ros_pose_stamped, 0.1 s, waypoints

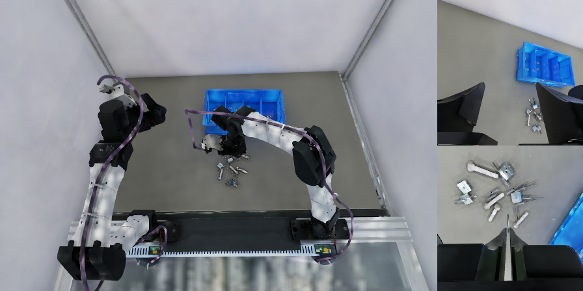R 274 -18 84, -3 19 -98, 99 10 -1, 4. L 332 267 300, 92 -14 -37, 2 -92 39, 84. Camera -149 21 952, 47 3 -88, -1 -100 -4
right_pose: {position: {x: 0.2738, y: -0.0182, z: 0.0841}, orientation: {x: -0.667, y: -0.738, z: -0.060, w: 0.077}}
right_gripper: {position: 0.0041}
left_pose: {position: {x: 0.3324, y: 0.2672, z: 0.3004}, orientation: {x: 0.819, y: 0.119, z: 0.537, w: 0.163}}
left_gripper: {position: 0.0843}

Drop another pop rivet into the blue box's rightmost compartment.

right_pose: {position: {x: 0.2817, y: -0.0330, z: 0.0918}, orientation: {x: -0.667, y: -0.739, z: -0.058, w: 0.075}}
right_gripper: {position: 0.0000}
left_pose: {position: {x: 0.3325, y: 0.2674, z: 0.3008}, orientation: {x: 0.819, y: 0.119, z: 0.537, w: 0.163}}
left_gripper: {position: 0.0844}
